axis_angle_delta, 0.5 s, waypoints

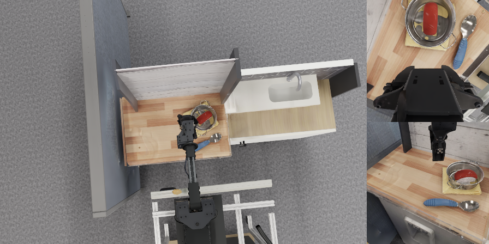R 297 4 110, 3 1 -100, -84 -54 -3, 41. Camera 184 21 1293, 11 -1 -99, -9 -100 0

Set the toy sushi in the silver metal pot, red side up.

done
